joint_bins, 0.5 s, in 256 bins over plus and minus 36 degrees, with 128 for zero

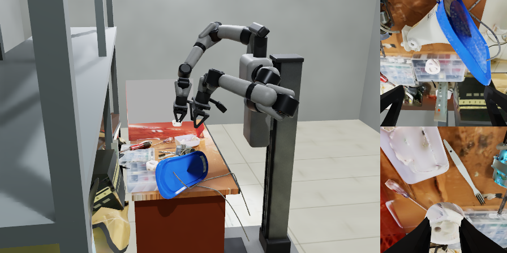R joints -92 49 -105 -107 -37 -24 -43, 347 -133 156, 14 0 -99, 3 100 1, 29. L joints 52 97 98 -142 15 -49 -86, 300 199 268, 30 0 -95, -5 100 -1, 89. Camera 465 1805 836, -8 -94 -34, -100 9 0

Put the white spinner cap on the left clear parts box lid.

141 109 142 147 123 137 119 0 128 128 128 128 128 128 128 251
